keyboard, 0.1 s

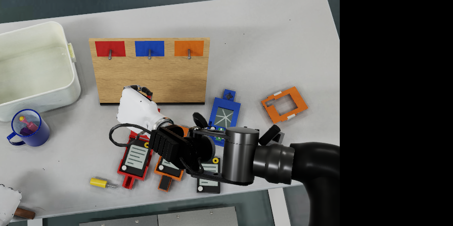R -63 973 367, 4 98 17, -96 0 27, 0, tips -61 130 171, -70 155 189, -67 123 143, -86 121 132, -107 126 124. L -386 1106 160, -1 100 0, 25 0 97, 17, tips 30 117 190, 33 172 200, 40 128 150, 61 130 141, 81 136 135. Camera 1117, 0 94 35, 100 0 0

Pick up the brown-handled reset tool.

R> d1 r2 s4 k3 e1 j4 z13 index 0 2 1 L> d2 r9 s1 x17
